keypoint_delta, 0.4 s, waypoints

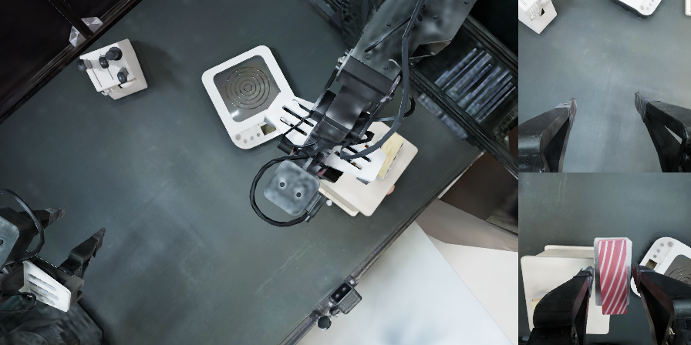R 67 514 82, -15 96 -23, -83 0 55, 36. L -262 517 -5, 32 75 58, 88 -1 -47, 61. Camera 717, 0 99 13, 100 0 0

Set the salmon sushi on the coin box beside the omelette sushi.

R555476537475502525534502484 L500500500504500498496500502
